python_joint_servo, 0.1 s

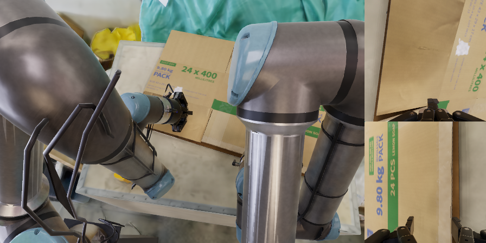R joints 95 -36 156 -242 -100 -75, 369 -159 57, 55 -12 -83, -81 18 -56, 58. L joints 50 -54 142 -210 -91 53, 460 68 95, 40 -35 -85, 91 4 42, 1. Camera 86 -29 889, 39 13 -91, 14 -99 -8
right.servo_j([1.660, -0.635, 2.715, -4.226, -1.742, -1.312])
right.gripper.move(0.058)
left.servo_j([0.876, -0.950, 2.480, -3.660, -1.586, 0.920])
left.gripper.move(0.001)

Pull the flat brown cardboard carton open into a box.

right.servo_j([1.610, -1.054, 2.699, -3.720, -1.692, -1.340])
left.gripper.move(0.000)
